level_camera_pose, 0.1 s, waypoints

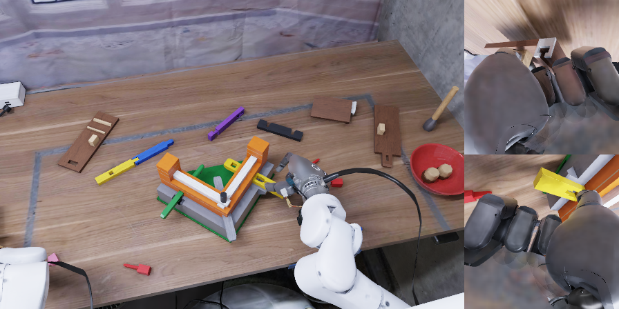R 102 767 453, -43 86 27, -58 -4 -81, 43, tips -34 -132 249, -33 -185 251, -8 -135 151, 11 -139 143, 32 -146 135. L -597 813 333, -26 71 66, -93 1 -37, 12, tips -19 156 236, -19 176 237, 0 141 147, 18 145 139, 35 150 128. Camera 883, 0 83 56, 100 0 0
R526692363457586527442496419043t500500500i500500500m500500500r500500500l500500500 L351703333474571566407501463012t500500500i500500500m500500500r500500500l500500500

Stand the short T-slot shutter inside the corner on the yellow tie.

R525692363457586527441496419046t500499500i500501500 L351703333475570567407502463000i500501500
